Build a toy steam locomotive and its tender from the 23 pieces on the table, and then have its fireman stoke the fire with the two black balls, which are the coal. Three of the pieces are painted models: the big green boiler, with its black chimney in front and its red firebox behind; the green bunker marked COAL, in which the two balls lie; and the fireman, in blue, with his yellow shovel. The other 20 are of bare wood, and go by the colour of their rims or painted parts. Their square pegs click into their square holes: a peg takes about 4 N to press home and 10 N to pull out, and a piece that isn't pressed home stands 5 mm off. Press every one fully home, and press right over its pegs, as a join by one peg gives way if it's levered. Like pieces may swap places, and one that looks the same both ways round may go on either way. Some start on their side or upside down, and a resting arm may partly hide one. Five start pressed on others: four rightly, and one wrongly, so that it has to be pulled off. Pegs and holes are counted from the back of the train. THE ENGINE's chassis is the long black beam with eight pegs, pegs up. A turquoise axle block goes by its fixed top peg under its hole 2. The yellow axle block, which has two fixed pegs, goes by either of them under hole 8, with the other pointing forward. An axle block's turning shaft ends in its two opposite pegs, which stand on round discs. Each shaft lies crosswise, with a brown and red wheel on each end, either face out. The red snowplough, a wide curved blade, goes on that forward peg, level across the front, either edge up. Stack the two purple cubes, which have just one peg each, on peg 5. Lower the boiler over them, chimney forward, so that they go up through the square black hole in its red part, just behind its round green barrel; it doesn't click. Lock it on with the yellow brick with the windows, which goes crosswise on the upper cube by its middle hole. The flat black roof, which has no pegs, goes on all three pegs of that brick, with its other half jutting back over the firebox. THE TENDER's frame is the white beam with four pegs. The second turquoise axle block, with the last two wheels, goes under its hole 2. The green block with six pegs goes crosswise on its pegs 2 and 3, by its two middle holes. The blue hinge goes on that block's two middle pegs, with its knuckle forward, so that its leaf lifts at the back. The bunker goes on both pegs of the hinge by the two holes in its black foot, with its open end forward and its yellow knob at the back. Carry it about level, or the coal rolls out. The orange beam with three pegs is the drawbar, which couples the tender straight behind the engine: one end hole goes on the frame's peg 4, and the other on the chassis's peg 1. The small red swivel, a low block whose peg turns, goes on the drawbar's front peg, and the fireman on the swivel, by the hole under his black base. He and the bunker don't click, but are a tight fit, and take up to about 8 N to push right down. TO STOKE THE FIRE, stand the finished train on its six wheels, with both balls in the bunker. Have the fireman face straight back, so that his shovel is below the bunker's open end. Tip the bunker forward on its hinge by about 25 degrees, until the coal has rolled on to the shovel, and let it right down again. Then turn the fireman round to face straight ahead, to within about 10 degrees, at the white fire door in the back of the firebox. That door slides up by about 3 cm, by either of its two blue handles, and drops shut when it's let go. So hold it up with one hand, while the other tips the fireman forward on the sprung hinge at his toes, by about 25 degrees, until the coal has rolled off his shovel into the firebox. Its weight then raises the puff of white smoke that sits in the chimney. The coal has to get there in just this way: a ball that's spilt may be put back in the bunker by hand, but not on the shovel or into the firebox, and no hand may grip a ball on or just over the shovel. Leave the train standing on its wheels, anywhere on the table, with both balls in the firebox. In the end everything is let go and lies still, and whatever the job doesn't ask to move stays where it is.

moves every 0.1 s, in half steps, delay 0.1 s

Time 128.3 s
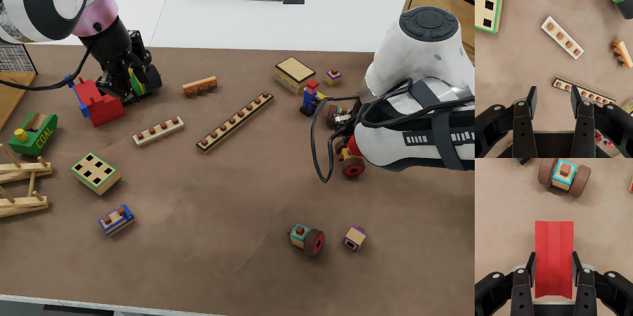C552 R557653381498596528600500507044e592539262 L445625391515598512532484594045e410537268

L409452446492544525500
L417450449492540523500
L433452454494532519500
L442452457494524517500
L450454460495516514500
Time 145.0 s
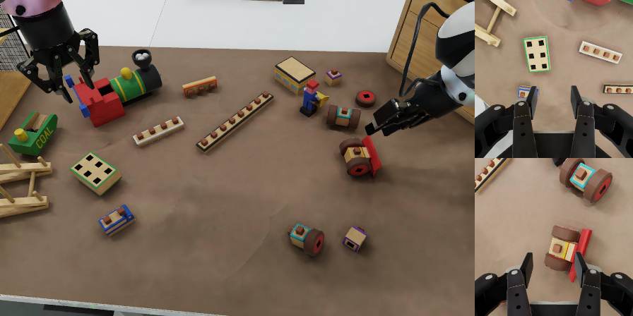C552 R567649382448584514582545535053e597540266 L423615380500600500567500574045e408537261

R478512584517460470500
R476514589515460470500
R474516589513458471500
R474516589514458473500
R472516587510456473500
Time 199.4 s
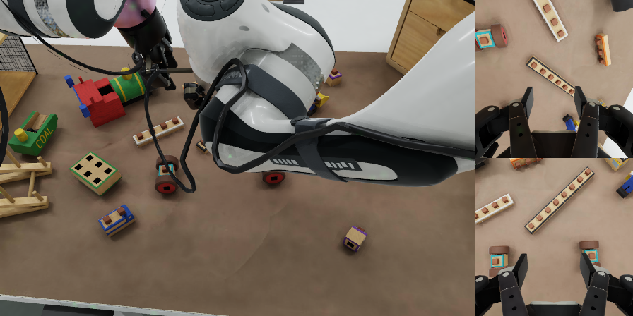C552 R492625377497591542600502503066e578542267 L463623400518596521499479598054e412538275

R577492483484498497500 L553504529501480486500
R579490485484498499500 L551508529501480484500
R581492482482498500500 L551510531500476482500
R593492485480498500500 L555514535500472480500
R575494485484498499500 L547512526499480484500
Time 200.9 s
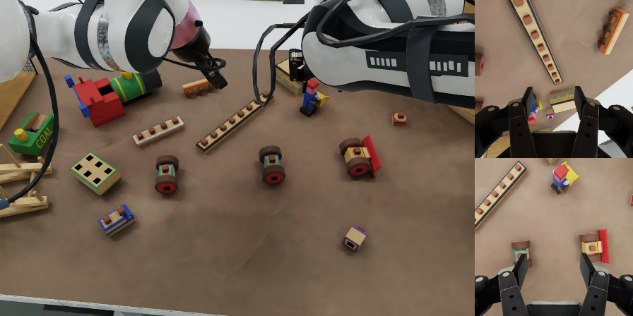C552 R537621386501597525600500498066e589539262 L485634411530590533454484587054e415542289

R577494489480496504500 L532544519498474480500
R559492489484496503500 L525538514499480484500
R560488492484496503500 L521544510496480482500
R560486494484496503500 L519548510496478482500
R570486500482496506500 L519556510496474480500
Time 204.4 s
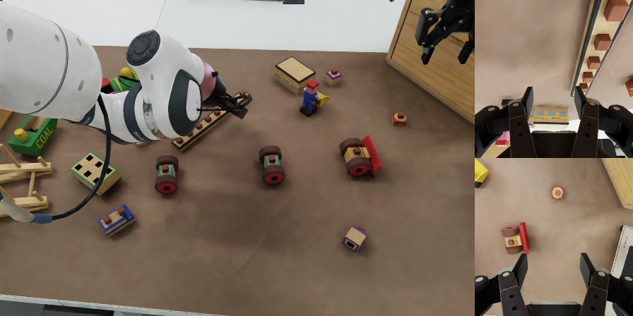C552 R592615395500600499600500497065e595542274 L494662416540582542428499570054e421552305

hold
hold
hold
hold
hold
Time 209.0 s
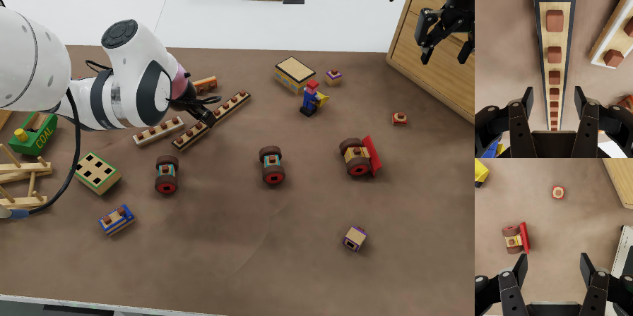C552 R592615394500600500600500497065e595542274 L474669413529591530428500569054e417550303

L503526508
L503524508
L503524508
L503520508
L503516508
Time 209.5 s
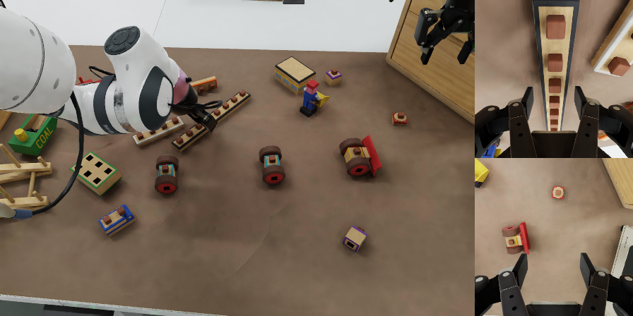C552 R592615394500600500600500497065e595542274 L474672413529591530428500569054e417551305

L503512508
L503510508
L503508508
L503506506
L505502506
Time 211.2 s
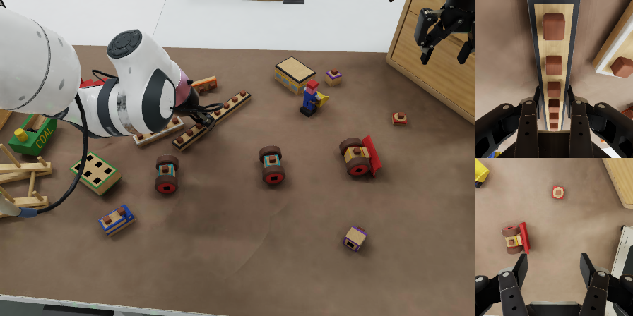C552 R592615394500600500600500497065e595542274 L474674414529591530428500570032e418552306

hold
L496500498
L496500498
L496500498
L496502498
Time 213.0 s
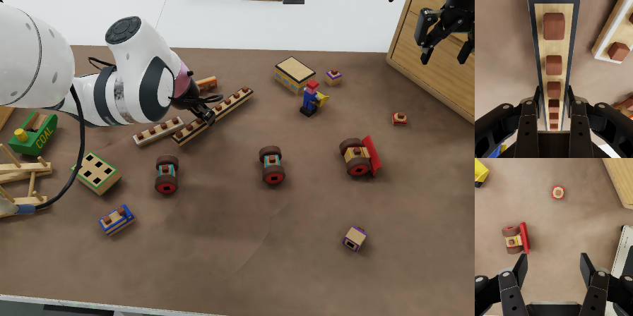C552 R592615394500600500600500497065e595542274 L476667412530592526432501573032e417550303

L585418438502534500490
L581442442502530498490
L558464458502522500490
L559472460502520498490
L565472460502520498490
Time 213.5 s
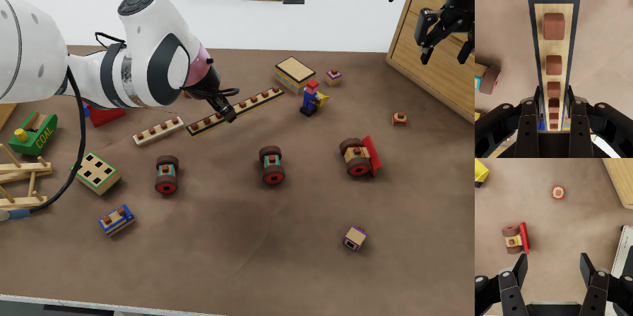C552 R592615394500600500600500497065e595542274 L490655402534592519447502585032e418546296

L576470453504522498490
L563470462504518498490
L565472460504518498490
L566472458504520498490
L576472453504522496490
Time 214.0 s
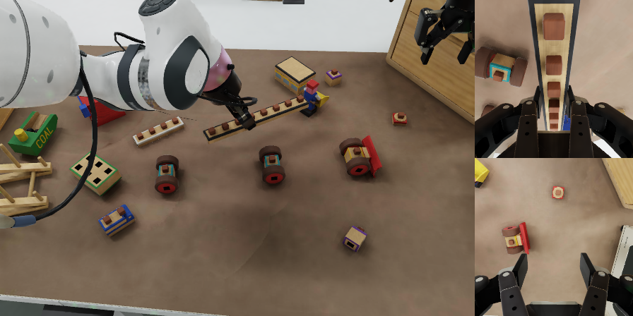C552 R592615394500600500600500497065e595542274 L502653394537592515458502591032e420545294

L561474462504518496490
L565478462504520496490
L567480460504522496490
L576482455504524496490
L567484466502520496490
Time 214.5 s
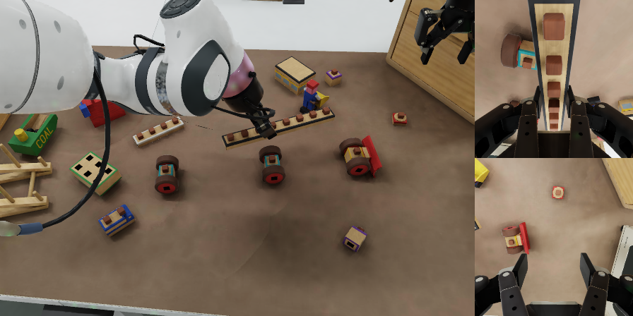C552 R592615394500600500600500497065e595542274 L514651385540591510470502595032e422545293

L564490470503524494490
L558494477503526492490
L556498481503526492490
L551498485503524492490
L540494494501516494490
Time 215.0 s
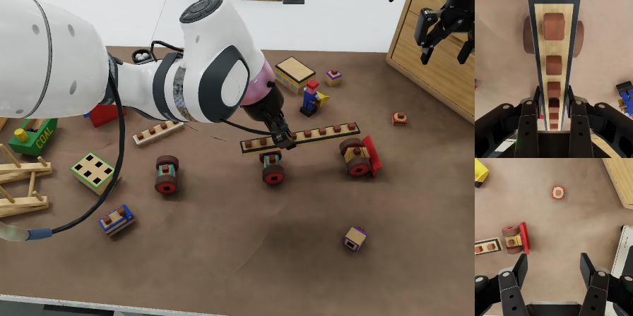C552 R592615394500600500600500497065e595542274 L523651378543590505484502599032e423546294

L528500501501510494490
L519504506502506496490
L515508507
L515510509
L515510509
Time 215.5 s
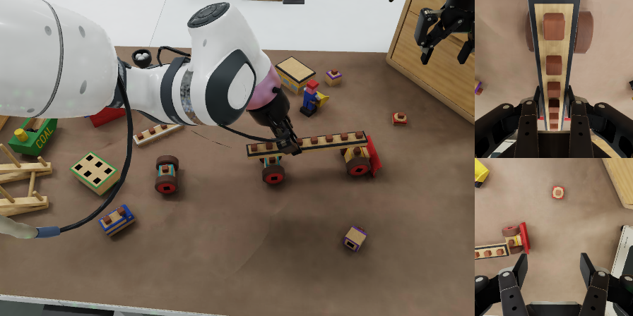C552 R592615394500600500600500497065e595542274 L526654376543590502490503599032e424547296

L517510510504502496490
L517506510505500493490
L517500512505500493490
L517494514507500493490
L517490514507498493490
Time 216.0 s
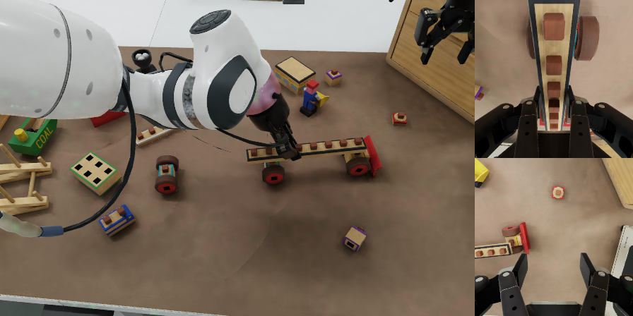C552 R592615394500600500600500497065e595542274 L526657375543590500491504600032e425548297

L518488516507498493490
L516488517507498493490
L513492513506498495490
L507496509
L503498506
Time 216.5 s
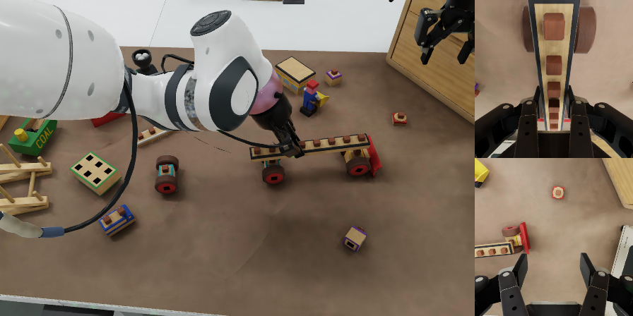C552 R592615394500600500600500497065e595542274 L528656377545589503491502600032e425549298

hold
hold
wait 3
L500506500
L498510500
L498514500
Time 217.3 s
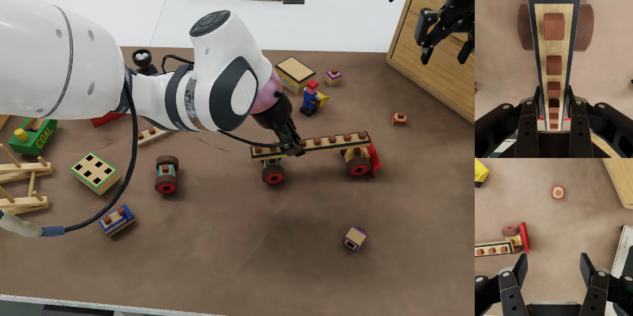C552 R592615394500600500600500497065e595542274 L528656377546589503490502600032e425549298

L498516500
L498518500500502502490
L498518498
L498512500
L500508500
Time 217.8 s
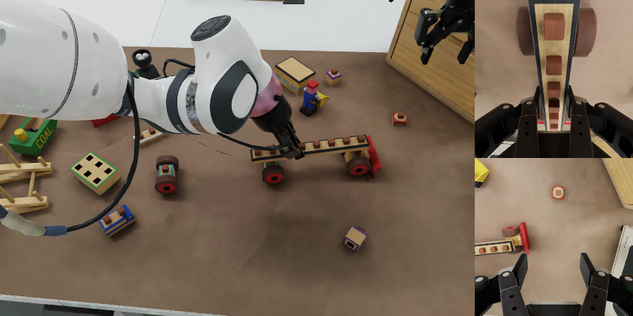C552 R592615394500600500600500497065e595542274 L528658377546589502491502600032e425550299

hold
hold
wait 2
L500504500
L500504500
L500504500
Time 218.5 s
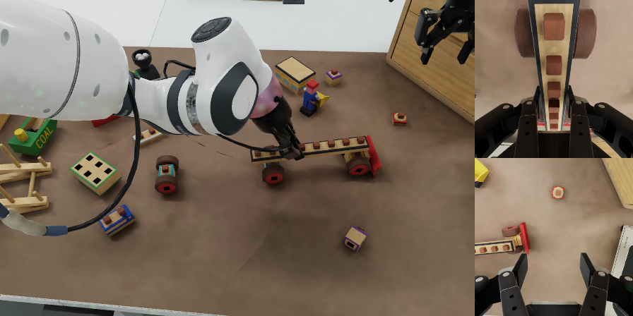C552 R592615394500600500600500497065e595542274 L528659377545589502491502600032e425550300

L500504500498500500490
L500504500
L498504502
L500504502
L498504502
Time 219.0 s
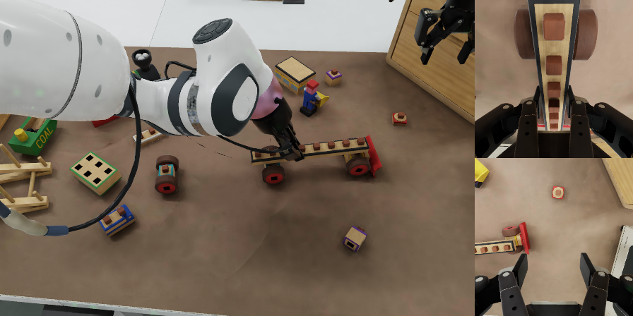C552 R592615394500600500600500497065e595542274 L528660377545589502492502600032e425550300

L498506500
L498506500
L498508500
L498506500
L498504500
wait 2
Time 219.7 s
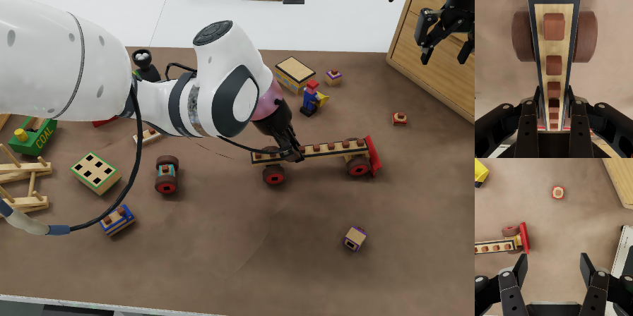C552 R592615394500600500600500497065e595542274 L528661377545589502491503600032e426551301

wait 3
L498502500500498502490
hold
L500502500498498504490
hold
hold
L502500498498498504490
L500502498499498506490
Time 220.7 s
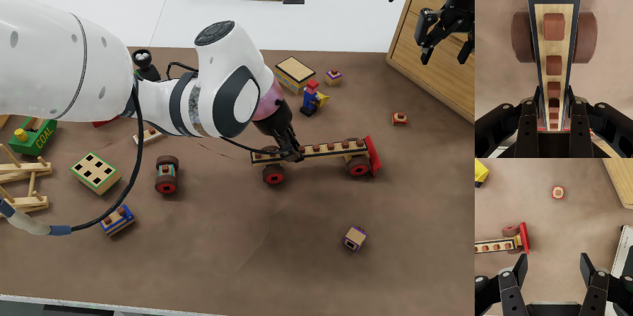C552 R592615394500600500600500497065e595542274 L528661377544590502491502600032e426551301

L500502498497498506490
L500502498497500506490
L498504498496500504490
hold
hold
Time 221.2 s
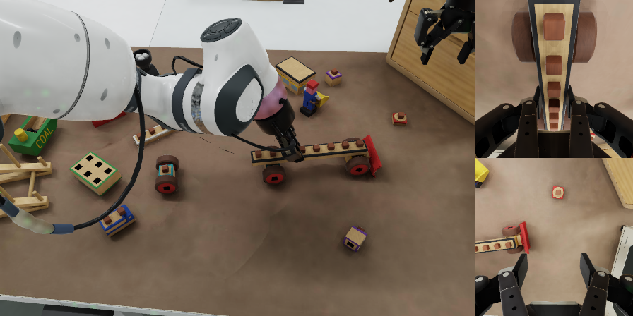C552 R592615394500600500600500497065e595542274 L528661377541591502490502599032e427551301

hold
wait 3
L498512498500500502490
L494524499500500504490
L492534499
L490542499499500506490
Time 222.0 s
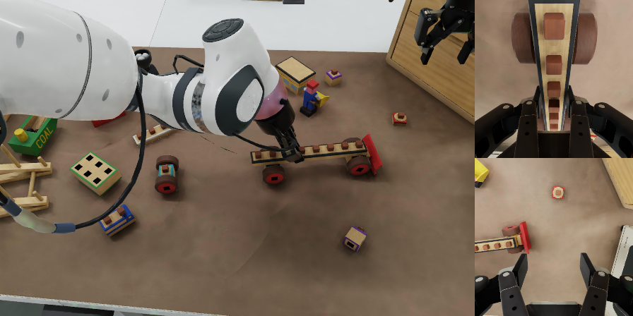C552 R592615394500600500600500497065e595542274 L528662377540591502490503599032e427551301

L488552499499500508490
L484560499499500508490
L484566499499500508490
L480574498497500508490
L476584498497500510490
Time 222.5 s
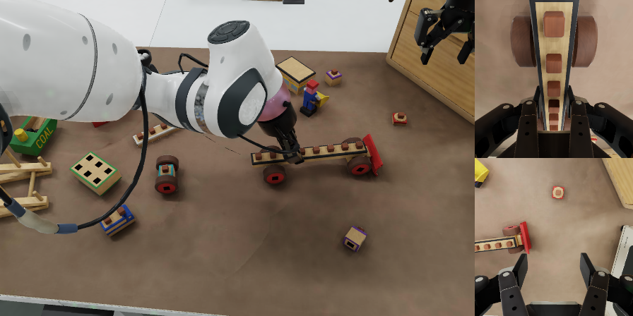C552 R592615394500600500600500497065e595542274 L528663378538592503490501600032e428552301

L474592498495500511490
L474592498495500509490
L472592499495500509490
L470592497495500509490
L470592497495500509490
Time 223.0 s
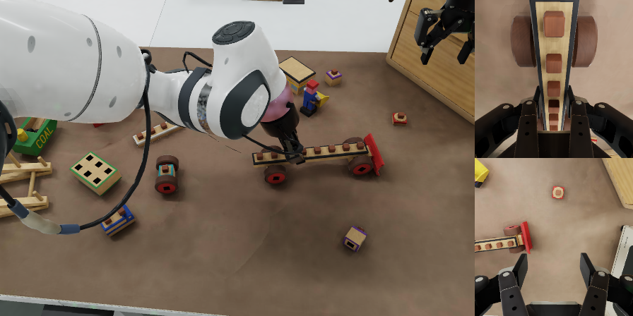C552 R592615394500600500600500497065e595542274 L529663378537593504490500599032e429552301

L474570498494500503490
L480548498494500499490
L484530497493500495490
L490512499495500492490
L490512497495502492490
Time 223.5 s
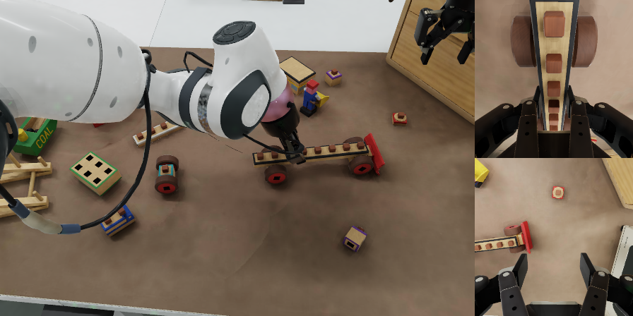C552 R592615394500600500600500497065e595542274 L529663378537593504489500599032e429552301

L490512497495502492490
L489514495497504494490
L491514495497504494490
L491514495498504496490
L491514495498504496490
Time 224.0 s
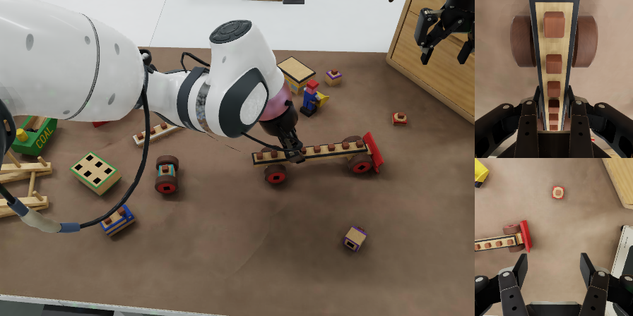C552 R592615394500600500600500497065e595542274 L529663378538592503488502599032e428552302

L491514495
L493514495
L493514495
L495514494
L495514494
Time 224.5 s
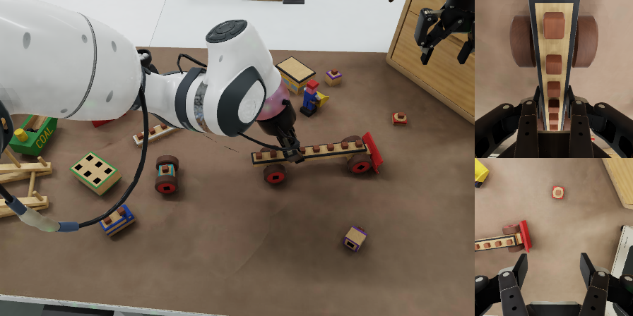C552 R592615394500600500600500497065e595542274 L528663378540592502488503599032e428552302

L495514494
L495514494
L498506496
L500498500500500502490
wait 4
L500498500500500502514
L500498500500500502514
L500498500500500502514
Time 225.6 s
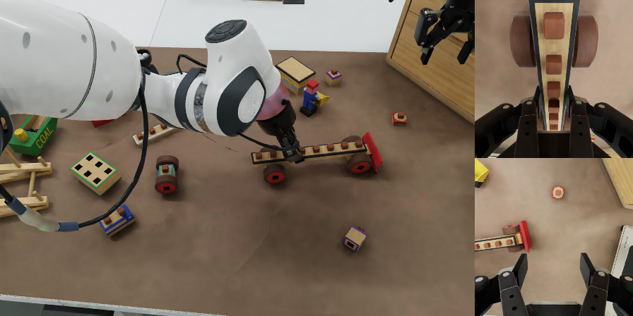C552 R592615394500600500600500497065e595542274 L528663378540592502489503599035e428552302

L502498502500500500507
L504492504
L504490504
L504490504
L504492502
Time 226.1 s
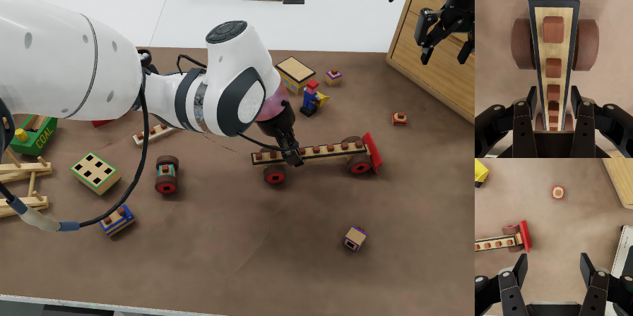C552 R592615394500600500600500497065e595542274 L528664378539592501489504599045e428552302

L502494500
hold
hold
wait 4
R486508525506496501488 L498472500
R473516551510492503488 L498446500
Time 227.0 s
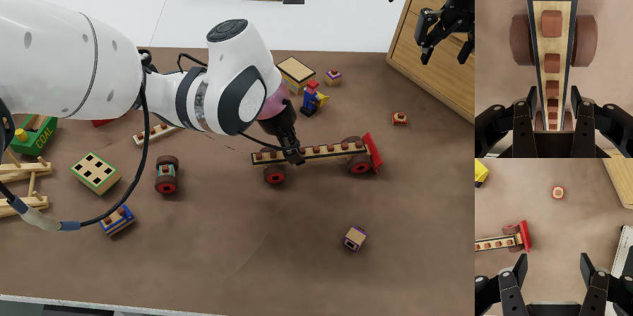C552 R592615395500600500600500497065e595542274 L529663378539592501489503599045e428552302

R460524570513488505489 L498426498
R451526583515484509500 L490408497500502504500
R446522591517482510500 L482402496503506506500
R446518593519482510500 L476402496503510508500
R447512595521482510500 L460408500505516512500
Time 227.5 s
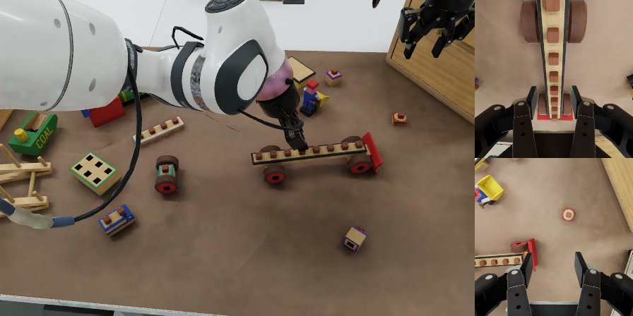C552 R586619406497600509600502504053e593545279 L529649378539592502491502600045e426548297

R447510595521482510500 L446416501507520513500
R446508593519482510500 L438424504509524513500
R448510593519482510500 L426434505509528513500
R449512595521482510500 L416442504507530513500
R451514595521482510500 L412450504507530513500
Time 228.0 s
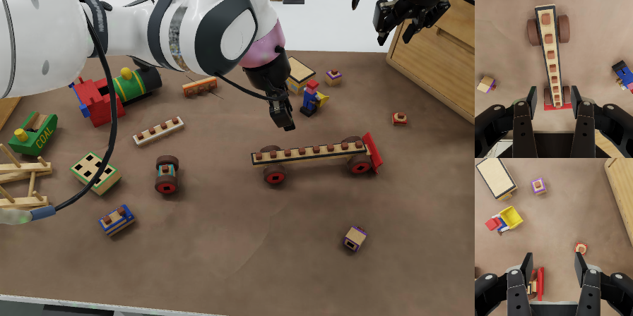C552 R576621422492598521599505515053e591549287 L520633378532595502501497600045e422544289

R453522595523482510500 L406458503507530513500
R453526595523482508500 L404464501507530513500
R454530593523482508500 L401472499507530513500
R456540586523482508500 L397480497507528511500
R458548584525480508500 L393486496507528511500
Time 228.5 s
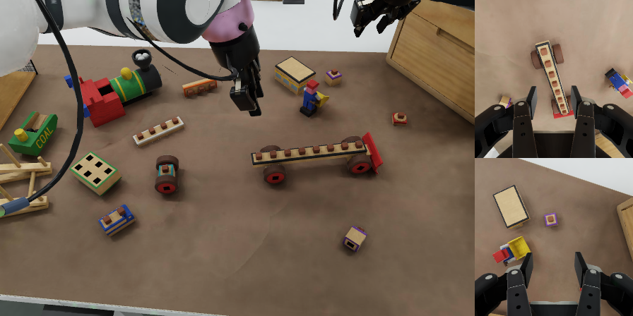C552 R567626437486593533596505527053e588556296 L504625379525597501516495599045e418541282

R461554580525480508500 L393490494505528512500
R468566569525482508500 L393492492505528512500
R473572559525482508500 L393494494505528512500
R479578550523484506500 L393496494505526512500
R485584534519486506500 L393498494505526512500
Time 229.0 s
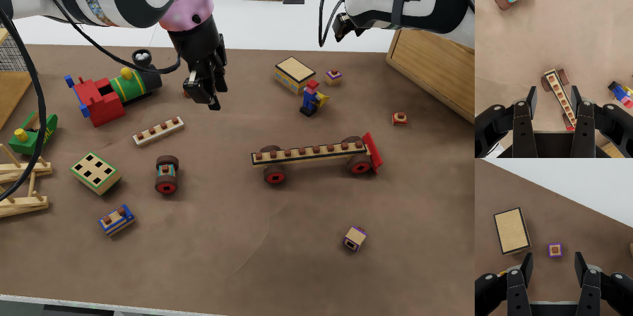C552 R561637450480587545593502538053e587563303 L485621380519598501529494595045e414539275

R490590521516490505500 L393498492503526510500
R493590511514490505500 L395500492503526510500
R496576502511494505500 L395500494503526510500
R498560498507496505500 L395502494503528510500
R499546494 L397502493503528510500
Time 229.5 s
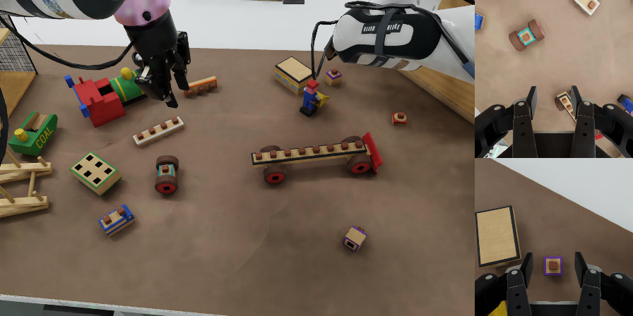C552 R559654455477583551590499543053e588570309 L467619380513599500541494591045e412538270

R499524494 L397502493503528510500
R499510492 L397500493503528510500
R499500492 L399500493501526510500
R499496492 L399498491501528510500
R501496492 L401498493501528510500
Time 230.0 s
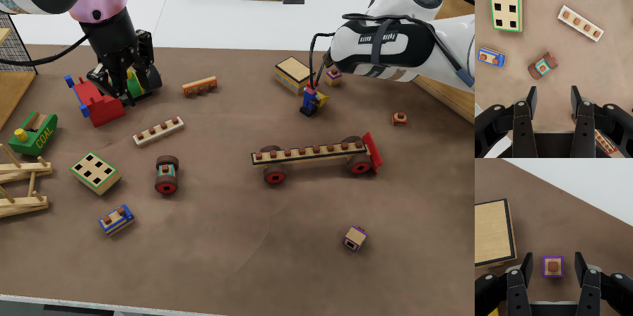C552 R559659455476582551590499543053e588572311 L448618380507600500552496585045e409537265

R501496492 L407498493501528510500
R503496492 L431500494501522508500
R503498490 L443500493501520506500
R501496490 L453500494499518506500
R499494492 L455500494498516504500
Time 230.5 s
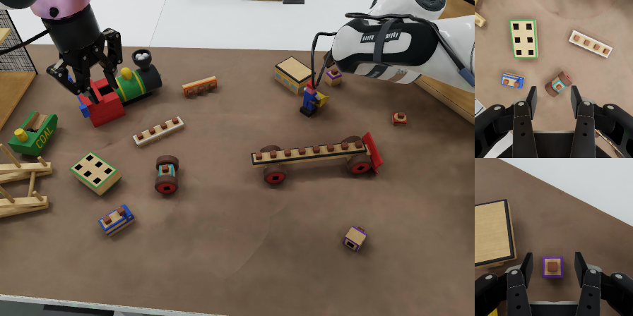C552 R559659455475582552590500544053e589572311 L433616380502600501560498580045e408537263

R497494494 L459500496498514504500
R500494496 L466500497500512502500
L470500497500512502500
L474502496500512502500
L476502496498512502500
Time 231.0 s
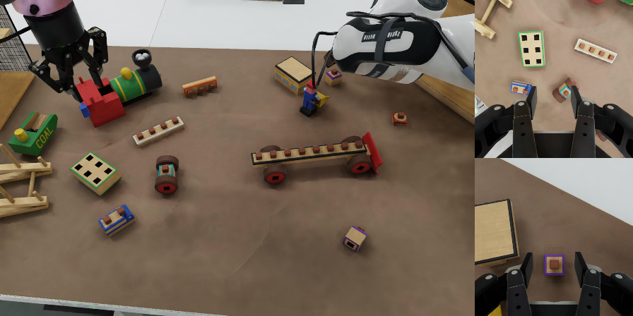C552 R559658454474581552590500544053e589571310 L427615380500600501563499578045e407537262

L478504496498512502500
L478504496498510502500
L484504497500510502500
L490504497500510502500
L494506497500508500500
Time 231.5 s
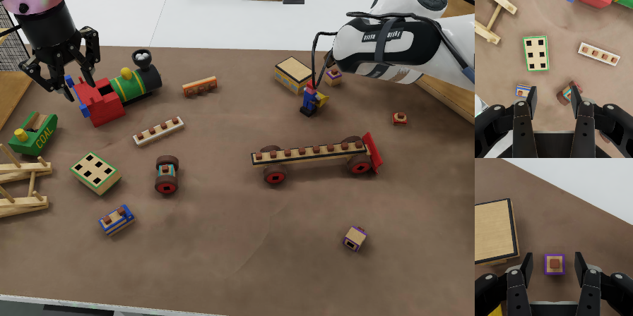C552 R559658454474582552590500544053e589571310 L423614380499600500564500576045e407537261

L496506496500508500500
L496508496498508500500
L498508496498508500500
L498508496498506500500
L500506498
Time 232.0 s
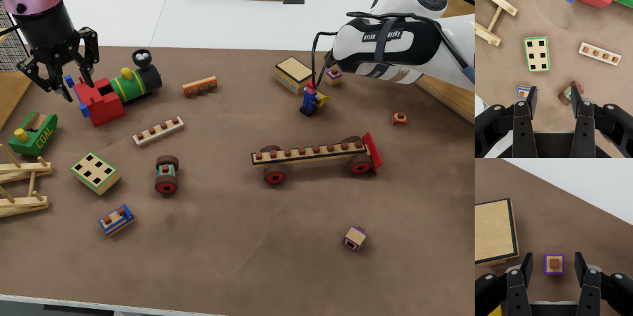C552 R559658454474582552590500544053e589571310 L423614380499600500566501575045e407537261

hold
hold
hold
hold
hold
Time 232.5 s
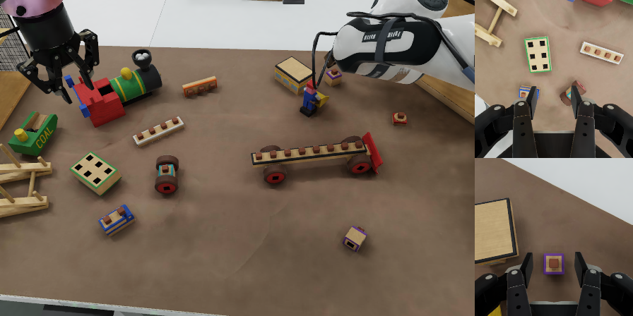C552 R559658454475582552590500544053e589571310 L422615380499600500567501574045e407537261

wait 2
R498518502
R498536502500502500500
R498536502
R498542504
R499538508
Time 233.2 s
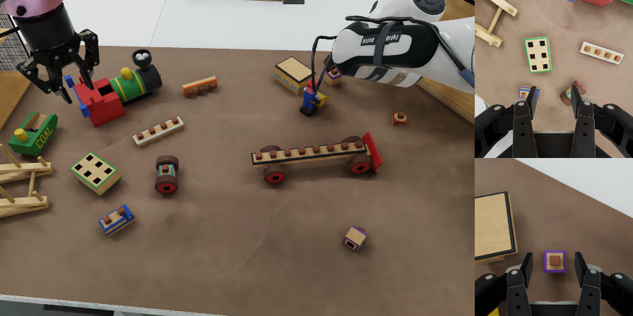C552 R559662453475583550590501544053e589572311 L422615380499600500567501574045e407537261

R499534510
R499530512
R497526512
R497520512
R495516513
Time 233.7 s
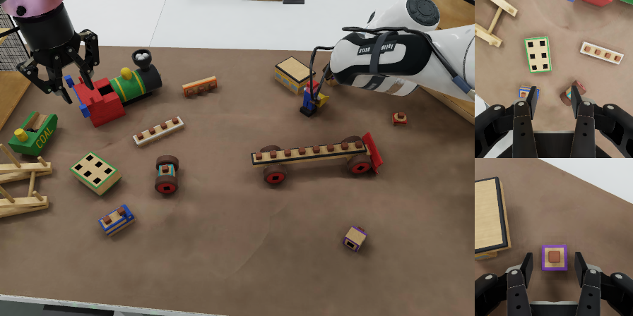C552 R560668453475583550590501543053e589574312 L422615380499600500567501574045e407537261

R495514513
R493514513
R493514513
R493510513506500501500
R493506513506500501500
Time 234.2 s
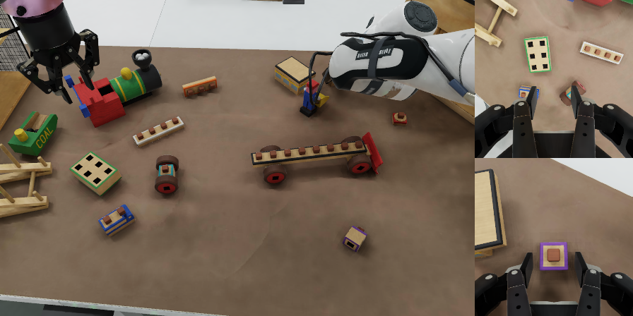C552 R560671452476583549590501543053e589576313 L422615380499600500567501574045e407537261

R493500513506500501500
R493498513506500501500
R493498515506500501500
R495500513
R497502508
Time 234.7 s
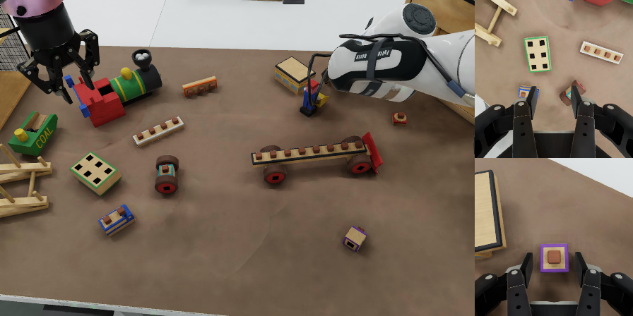C552 R559672453475583551590501543053e589576313 L423615380499600500567501574045e407537261

R499502506
R500500502502498500460
R502498500500500500460
R502498500500500500460
R502498498500500500465
